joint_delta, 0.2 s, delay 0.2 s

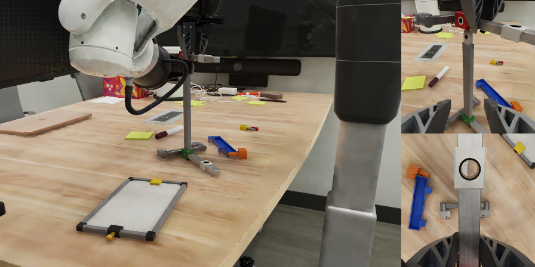R joints 28 -103 -20 -71 36 23 74, 365 173 259, 9 -2 -100, 60 80 4, 16. L joints -47 -22 95 -79 -95 -41 -76, 351 313 216, 16 -92 -34, -98 -18 0, 30. Camera 28 880 294, 39 -88 -27, -91 -40 0

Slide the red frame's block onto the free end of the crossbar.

R488522506484511498491484 L500500500500500500500501
